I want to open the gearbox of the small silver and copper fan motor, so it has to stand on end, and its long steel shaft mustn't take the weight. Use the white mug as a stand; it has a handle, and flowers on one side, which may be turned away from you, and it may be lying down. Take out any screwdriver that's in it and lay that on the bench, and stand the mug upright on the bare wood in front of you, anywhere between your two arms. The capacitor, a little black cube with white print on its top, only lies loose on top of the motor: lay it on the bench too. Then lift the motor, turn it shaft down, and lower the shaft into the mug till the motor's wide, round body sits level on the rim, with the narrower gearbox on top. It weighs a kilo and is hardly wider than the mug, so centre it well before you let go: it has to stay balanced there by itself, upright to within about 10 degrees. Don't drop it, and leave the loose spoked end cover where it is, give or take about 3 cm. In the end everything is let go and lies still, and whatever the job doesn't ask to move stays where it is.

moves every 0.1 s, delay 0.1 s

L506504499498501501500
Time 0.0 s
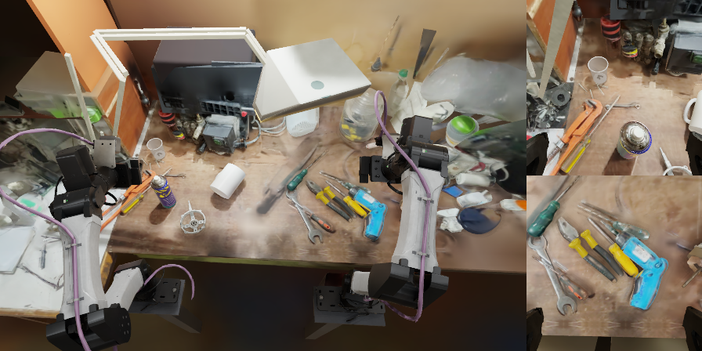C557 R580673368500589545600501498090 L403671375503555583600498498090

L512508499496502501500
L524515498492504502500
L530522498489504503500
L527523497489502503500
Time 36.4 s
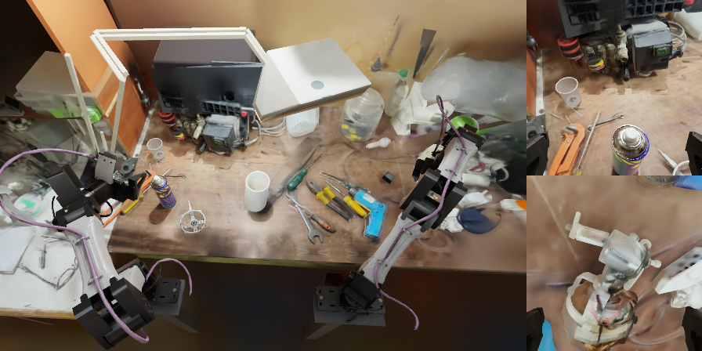C557 R646720387512599503589491455089 L404680375533540585593501463089

hold
R500508501499500501500
R501514501
R502528502497501502500
R503541502496501503500
R504546502496501503500
R504549501495500503500
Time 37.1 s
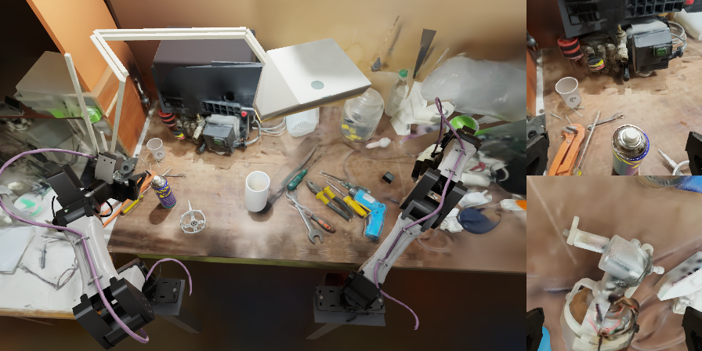C557 R647724388512599503589491455089 L404680375533540585593501463089

R504542500496500502500
R504533500
R504524499
R503520499
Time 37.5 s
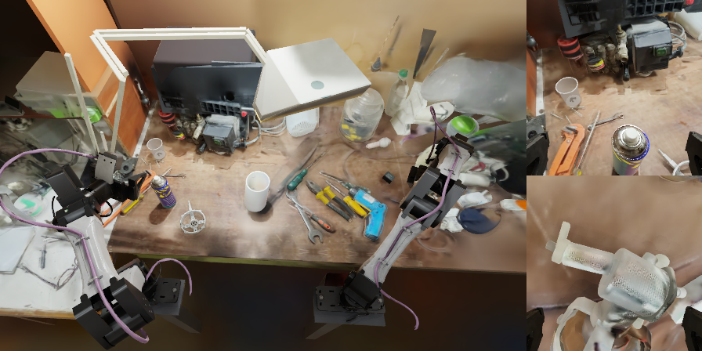C557 R647733388511599501589491455089 L404680375533540585593501463089

R503517498
R502517497497501501500
R501517496497501502500
R500517496496501502500
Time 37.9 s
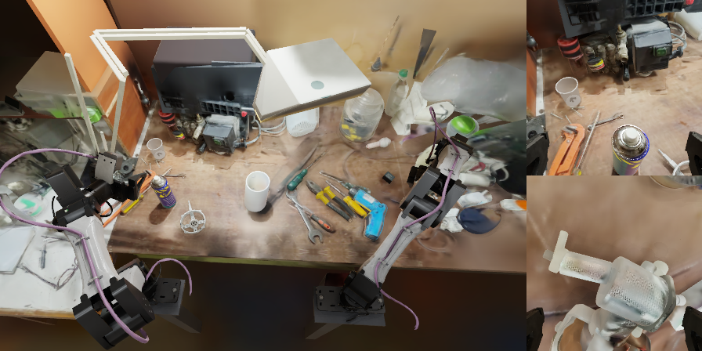C557 R648733389512599503589491455089 L404680375533540585593501463089

R500517495496501502500
R500515496497501502500
R500509497498500501460
R500503498499500500460
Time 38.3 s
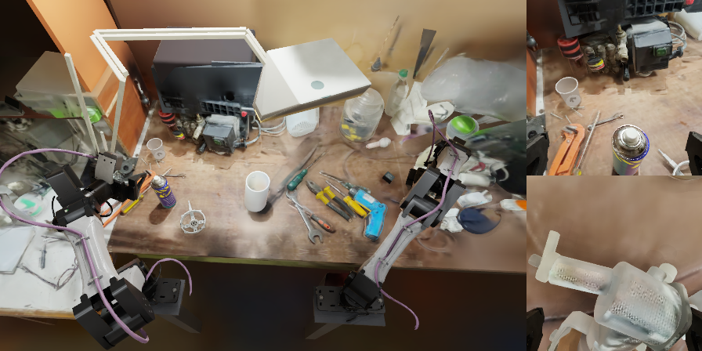C557 R648737388510600500589491455080 L404680375533540585593501463089

R501499500500500500469
R498499500500500501478
R499499500500500500478
R499499501500500500478
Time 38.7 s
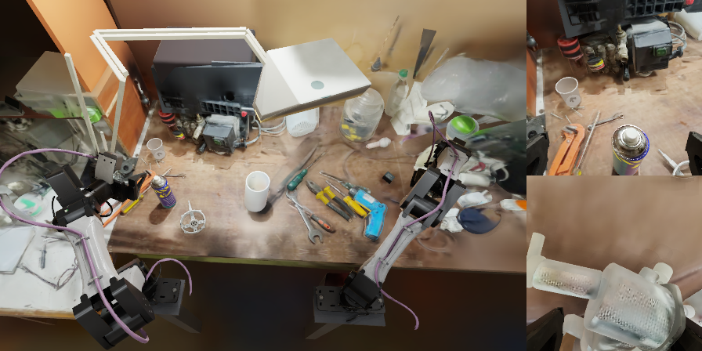C557 R648737388510599500589491455063 L404680375533540585593501463089

R499494500
R499488500
R499474500
R499461500
R499456500
R500452500501500498480
R500454500502500497480
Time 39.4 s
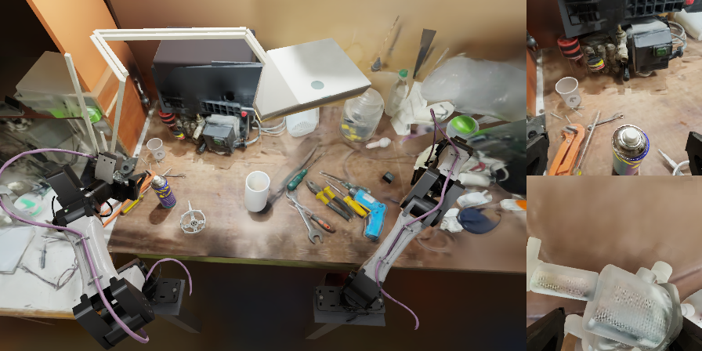C557 R648736388507600498589493455061 L404680375533540585593501463089

R500459499503500497480
R499466498502500497490
R499468498502499497490
R500468499503500497490
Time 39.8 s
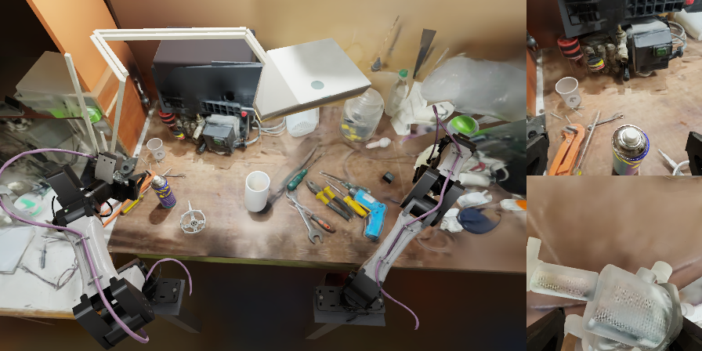C557 R648733388507600498589493455061 L404680375533540585593501463089

R501468500503500497490
R501469501504500496490
R502472502504500496490
R501478501503500497490
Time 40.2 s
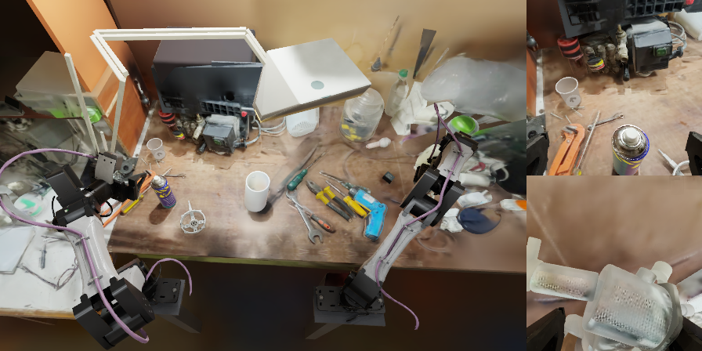C557 R647731388506600497589493455061 L404680375533540585593501463089

R501480501503500497490
R502483502503500497490
R502488502502500497490
R502495502
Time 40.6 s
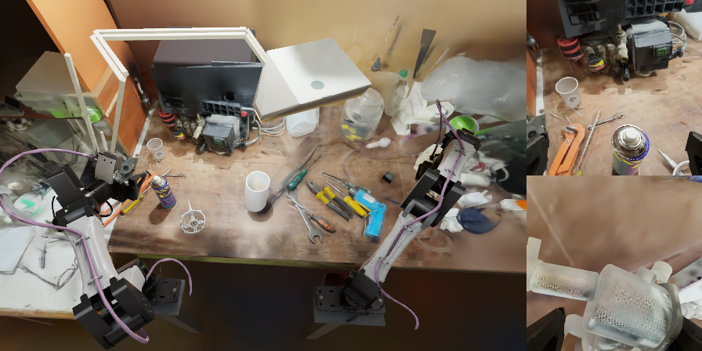C557 R647726388508600499589492455061 L404680375533540585593501463089

R502502502
R502505501
R502505501
R502505500
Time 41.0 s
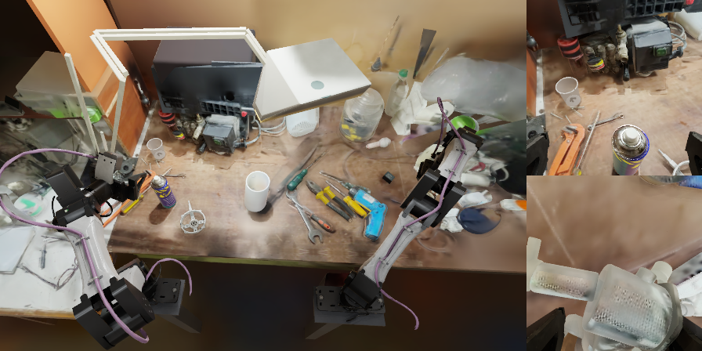C557 R648724388509600500589492454061 L404680375533540585593501463089

R501505501
R501506501
R501506501
R501505501
R501505501
R497501501502498501490
R494497501505496500490
R484487501510493500490
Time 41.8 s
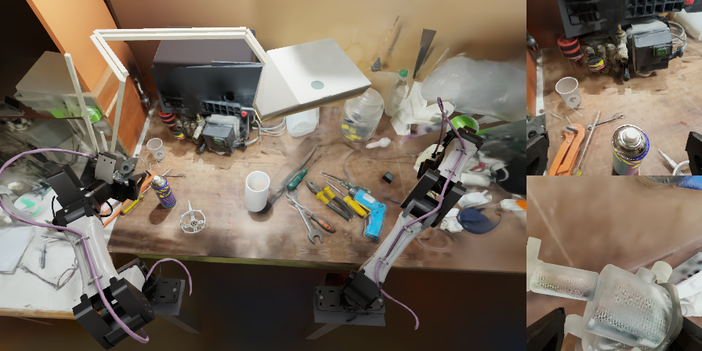C557 R648724388510599501589491455061 L404680375533540585593501463089

R474473501515489500490
R467456504522486499490
R465446510527485498490
R460449515529483497490
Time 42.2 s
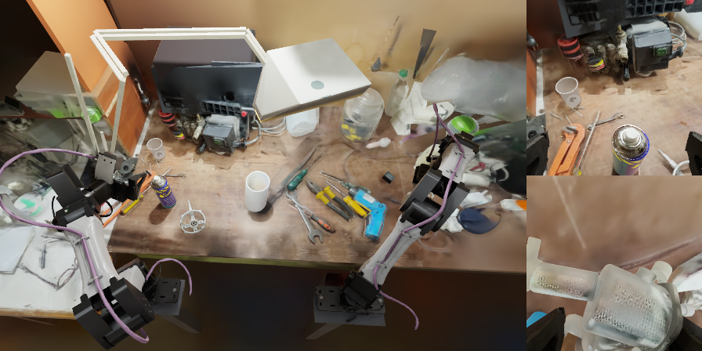C557 R641721384509599508592495461061 L404680375533540585593501463089

R457458518529482498490
R455469519528482500490
R455474520527483501490
R466477522524486500490
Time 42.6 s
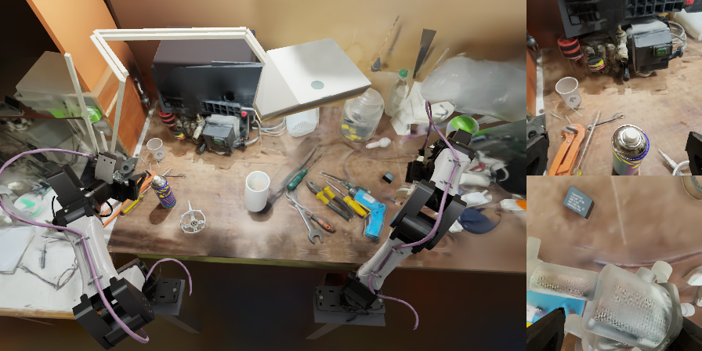C557 R628710384508596528596499473061 L404680375533540585593501463089

R466474524526487499490
R465471525528486498490
R467472524527487499490
R462470524527486500490
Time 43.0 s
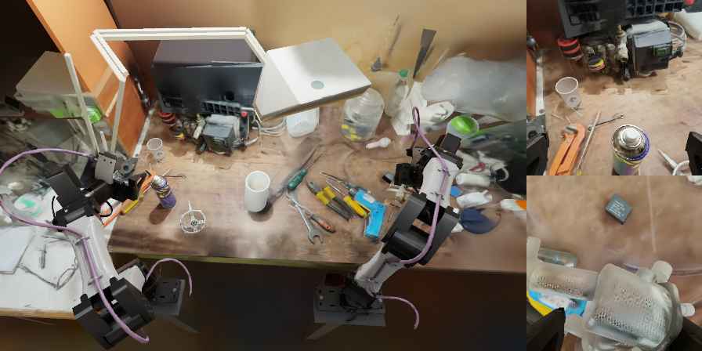C557 R616707383505591540599502483061 L404680375533540585593501463089

R460468527529486500490
R462470527529486499490
R459469527530486500490
R458467529531486500490
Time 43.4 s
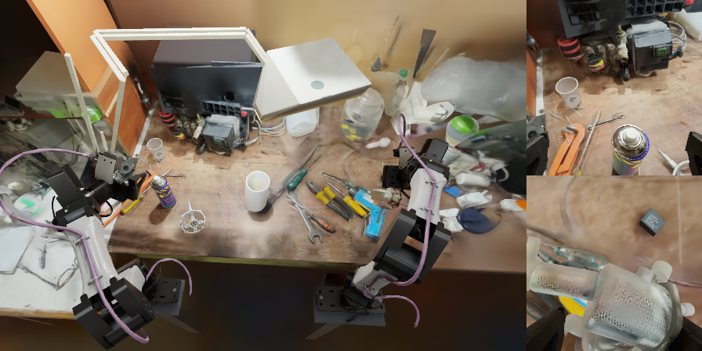C557 R604703383502586551600502493061 L404680375533540585593501463089

R460466530531487500490
R458463530532486501490
R456460531533486501490
R458460531533486501490
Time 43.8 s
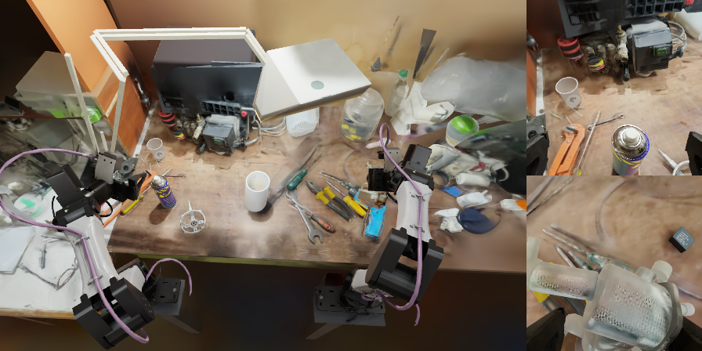C557 R592702383497579561600501503061 L404680375533540585593501463089

R455458531534486502490
R454456531535485502490
R455454530535486502490
R453450530536486502490
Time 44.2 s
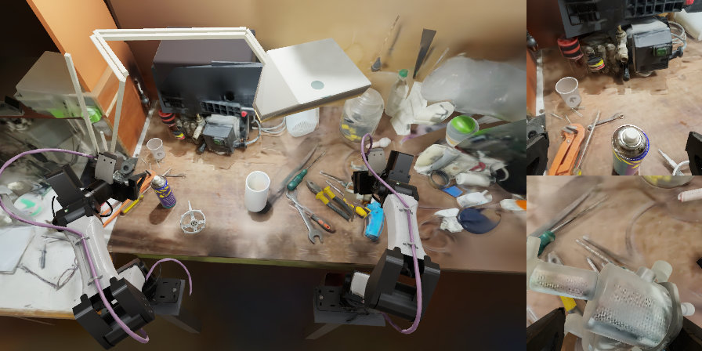C557 R579701383490572569599500514061 L404680375533540585593501463089

R452447531538486502490
R454445531538486502490
R455443530539487502490
R455440529540488503490
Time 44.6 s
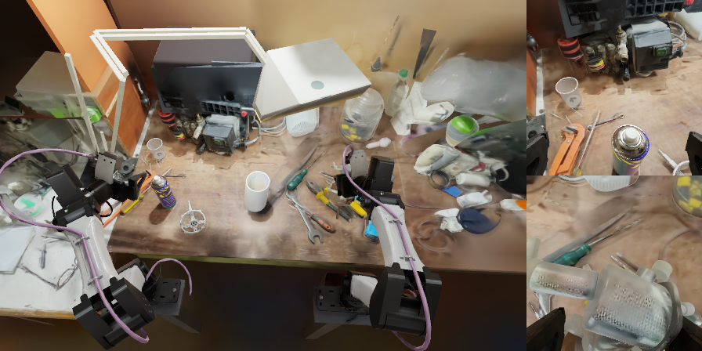C557 R564700384480563575596499526061 L404680375533540585593501463089

R468441528537492503490
R469438527537492504490
R465434527539491504490
R472434527537493504490
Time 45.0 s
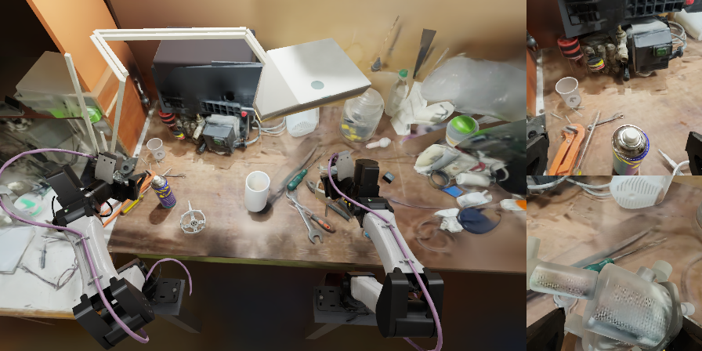C557 R554699385474557578594495534061 L404680375533540585593501463089

R463432524539491505490
R473433524536493506490
R472432523537493507490
R464430522539491507490
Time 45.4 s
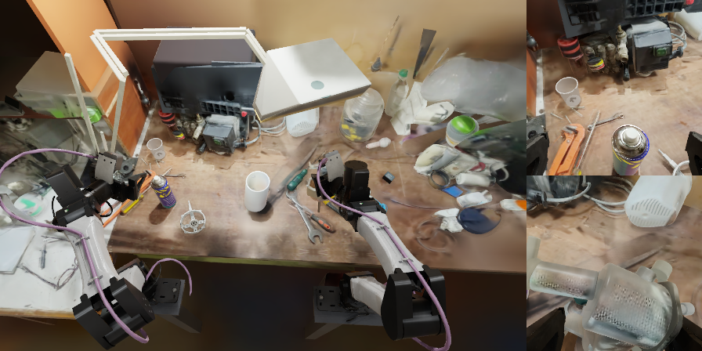C557 R547698386470551581591491539061 L404680375533540585593501463089

R470432522538492508490
R461430520539490508490
R472433520536492508490
R471431519537493508490
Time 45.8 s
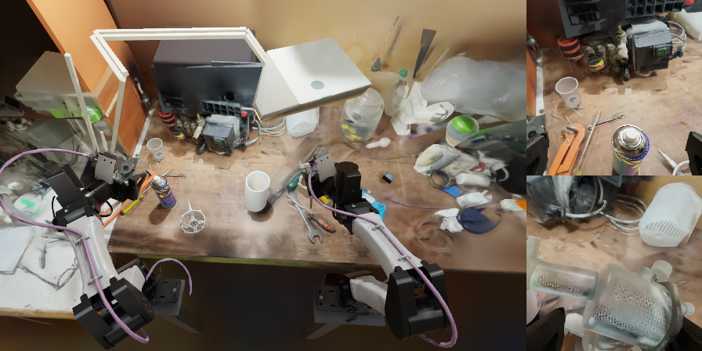C557 R538696387464544583588487545061 L404680375533540585593501463089

R478432518535494509490
R473430517537493509490
R478431516535494510490
R475430515536493510490
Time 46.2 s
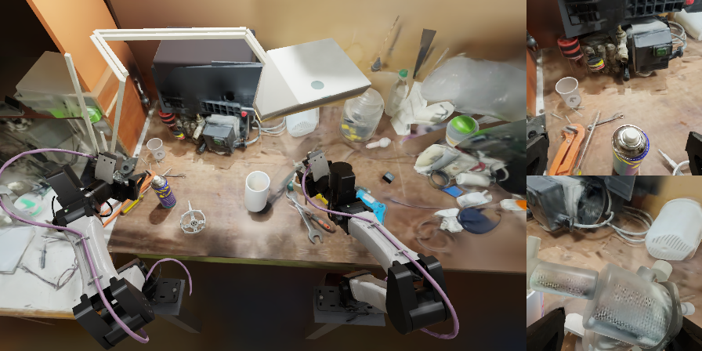C557 R534695388461539583586483548061 L404680375533540585593501463089

R480431513534494510490
R478429513535494510490
R477429512535494511490
R480430512534494511490
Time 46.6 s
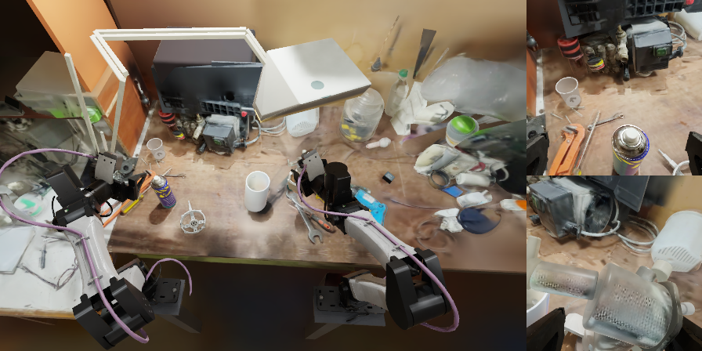C557 R530694389458536583584481550061 L404680375533540585593501463089

R481429511534494511490
R484429511534495511490
R485429510533495512490
R484429509533495512490
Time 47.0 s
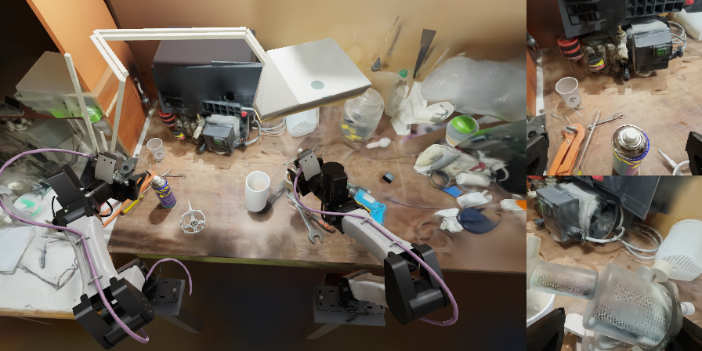C557 R527693390456534583583479552061 L404680375533540585593501463089

R483428509533495512490
R484429509533495512490
R484429509533495512490
R487429509532496513490
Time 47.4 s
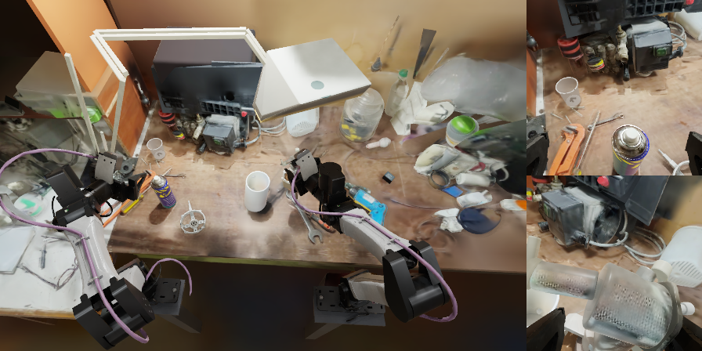C557 R525693390455532583582478553061 L404680375533540585593501463089

R488428508532496513490
R489428508532496513490
R490428508531496513490
R487428507532496513490
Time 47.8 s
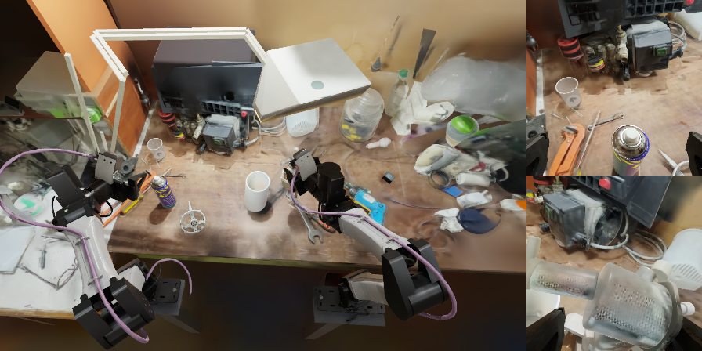C557 R524693390454531583581477554061 L404680375533540585593501463089

R486428507532495513490
R486428507532495513490
R489429506531496513490
R491430506530496512490
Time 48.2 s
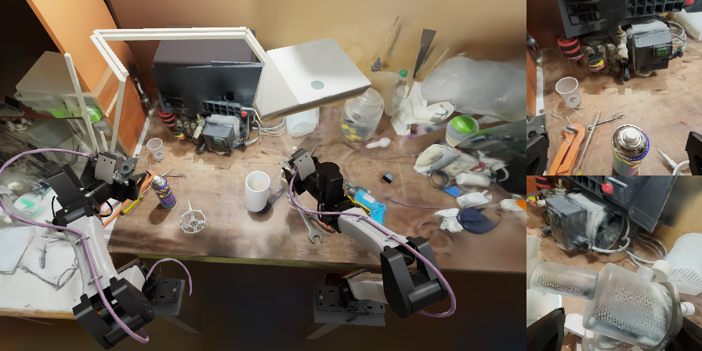C557 R523692390453530583581476554061 L404680375533540585593501463089

R491430506530497512490
R491430505530497512490
R491431506529497513490
R493433505528497512490
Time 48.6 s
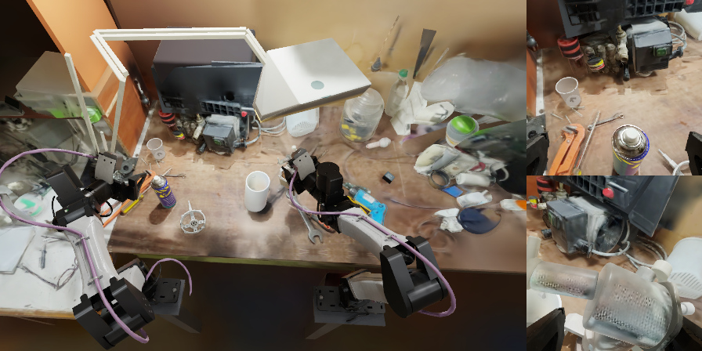C557 R522691391452527583580475554061 L404680375533540585593501463089

R495437505526498512490
R497441505525499511490
R498444505523500510490
R499449505521501509490
